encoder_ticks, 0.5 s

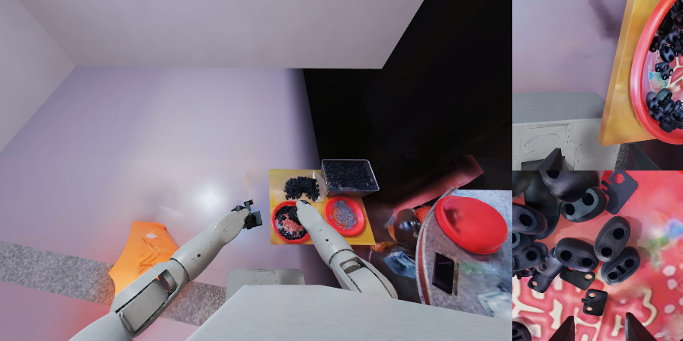R joints -10 -6 21 43 -73 -30 -43, 434 -170 33, 0 0 -100, -60 -80 0, 30. L joints 9 24 -50 -70 91 36 -29, 397 52 122, 7 -37 -93, 17 -91 38, 38. Torso joints -169. Base. Camera 161 59 1106, 49 0 -87, 0 -100 0
1937,1981,2288,2537,1216,1704,1562,30,2149,2319,1479,1251,3081,2456,1712,38,-169,0,0,2048

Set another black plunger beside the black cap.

1932,1991,2279,2518,1216,1742,1562,30,2149,2319,1479,1251,3081,2456,1712,38,-169,0,0,2048
